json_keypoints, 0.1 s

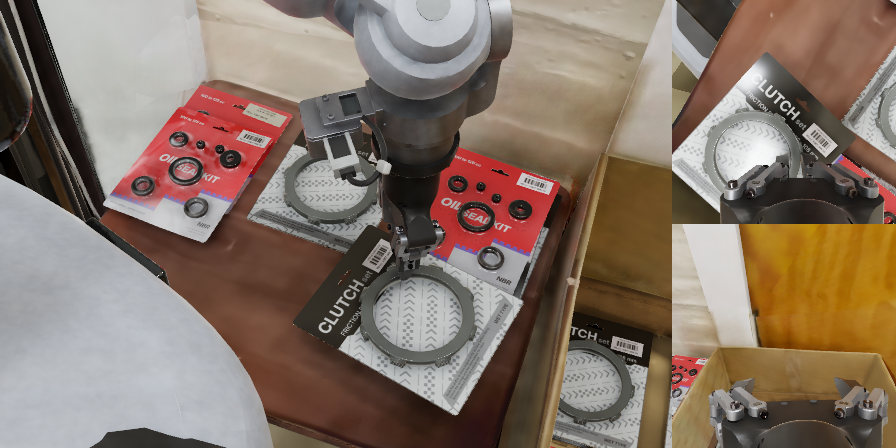R 417 -441 323, 76 32 -57, 39 -92 0, 90. L 373 -24 69, 1 -2 -100, 64 77 -1, 13. Camera -19 -247 731, 48 37 -80, 62 -79 0
{"right": {"points": [325.9, -479.9, 391.3, 394.9, -390.5, 323.1, 438.1, -491.4, 322.7]}, "left": {"points": [372.0, -22.1, 189.1, 383.7, -11.3, 69.0, 362.6, -36.8, 69.2]}}

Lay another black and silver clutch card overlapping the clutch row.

{"left": {"points": [385.9, 2.4, 189.8, 396.2, 9.8, 70.0, 381.9, -4.2, 69.6]}}
